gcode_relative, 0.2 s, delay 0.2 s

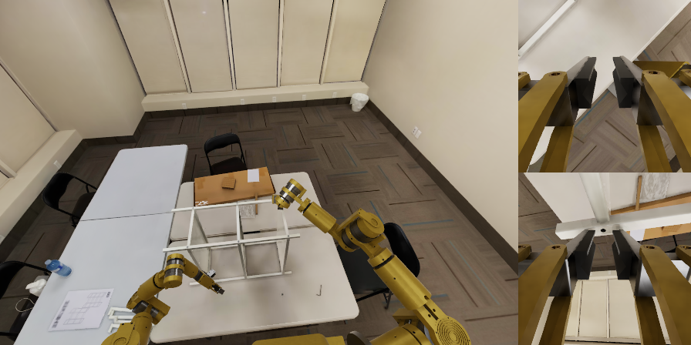R 690 -112 532, 64 -12 -76, 19 98 1, 19. L 323 245 300, -4 -32 -95, -65 -71 26, 17. Camera -43 52 1480, 70 -5 -71, -9 -100 -2

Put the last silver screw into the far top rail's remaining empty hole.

T1 G91 G1 X-3.9 Y0.0 Z13.1 A0.0 B0.0 C0.0 S20.3
T2 G91 G1 X0.0 Y0.0 Z0.0 A0.0 B0.0 C0.0 S17.4
